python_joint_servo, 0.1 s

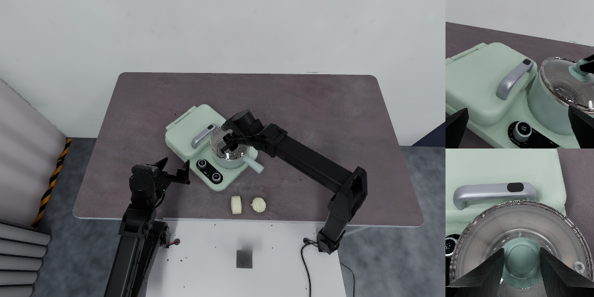R joints 47 104 93 -37 4 3, 346 49 195, 50 45 -74, 67 -74 0, 31. L joints -8 22 28 -25 13 -13, 227 235 216, 89 -34 -31, -25 -92 29, 88. Camera -117 50 959, 47 3 -88, 2 -100 -2
right.servo_j([0.818, 1.807, 1.616, -0.644, 0.062, 0.056])
right.gripper.move(0.031)
left.servo_j([-0.142, 0.377, 0.483, -0.437, 0.228, -0.231])
left.gripper.move(0.088)

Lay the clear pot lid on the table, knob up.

right.servo_j([0.820, 1.808, 1.697, -0.711, 0.063, 0.057])
right.gripper.move(0.000)
